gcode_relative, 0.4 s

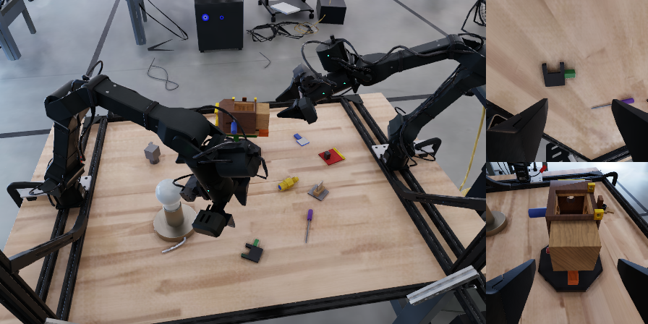R 105 -126 191, 15 86 -49, 98 -18 -1, 72. L -191 37 123, -1 -35 -94, 82 -54 19, 55. Camera -659 95 726, 72 -11 -69, -15 -99 0

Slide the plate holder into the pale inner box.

T1 G91 G1 X0.0 Y0.0 Z0.0 A0.0 B0.0 C0.0 S72.1
T2 G91 G1 X-11.2 Y-0.6 Z-34.1 A2.9 B2.2 C1.1 S56.1
